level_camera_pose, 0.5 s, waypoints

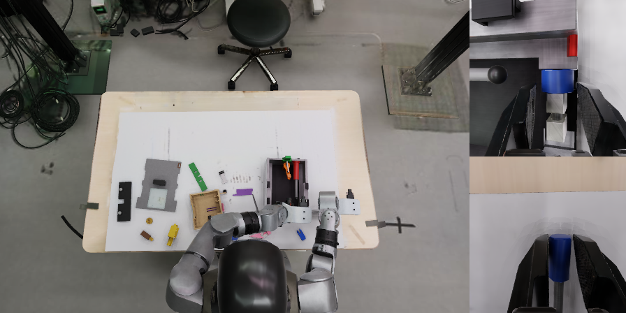R 332 1094 160, 32 95 -3, -3 -3 -100, 18. L 202 1088 161, 47 86 20, -4 24 -97, 32. Camera 1115, 1 95 31, 100 -1 0
R583774290532595497497497400018 L550772290547586520496524403032

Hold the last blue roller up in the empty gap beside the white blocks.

R585773290532595496497497400022 L551771290548585520496525403031
